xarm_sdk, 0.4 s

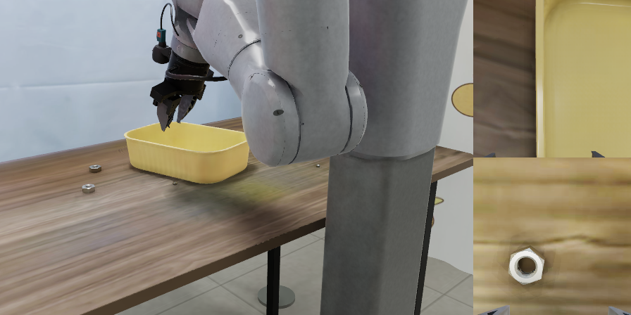R 369 -152 77, 5 0 -100, 1 -100 0, 41. L 362 95 113, 47 0 -88, 26 -96 14, 41. Camera -381 589 337, 72 -62 -31, -65 -76 0
right.set_servo_cartesian([369.3, -151.5, 77.1, -179.7, -2.6, 0.4])
right.set_gripper_position(444)
left.set_servo_cartesian([362.3, 95.3, 113.2, 171.2, -26.4, 19.3])
left.set_gripper_position(440)

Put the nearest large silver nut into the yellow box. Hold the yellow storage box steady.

right.set_servo_cartesian([369.3, -144.6, 69.8, -179.9, -0.1, -0.1])
right.set_gripper_position(437)
left.set_servo_cartesian([359.8, 92.1, 106.7, 171.4, -25.2, 19.8])
left.set_gripper_position(433)
